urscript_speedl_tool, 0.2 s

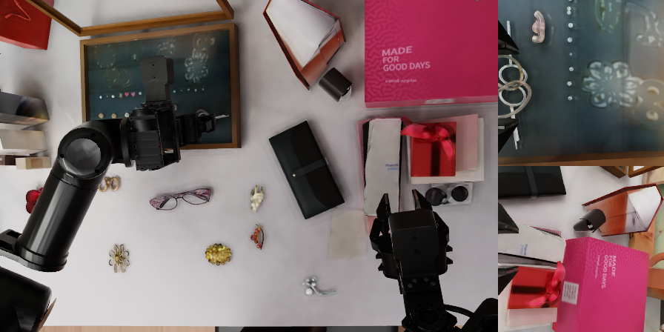R 40 701 -66, -11 76 64, 99 0 16, 33. L -348 846 75, 0 98 21, 100 0 2, 64. Camera 876, -27 96 -2, 96 27 0

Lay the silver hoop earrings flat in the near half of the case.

speedl(in_tool([0.000, 0.000, 0.000, 0.00, 0.00, -0.01]), a=5) # right
rq_move(178) # right
speedl(in_tool([0.001, 0.002, 0.000, 0.02, 0.01, -0.04]), a=5) # left
rq_move(72) # left
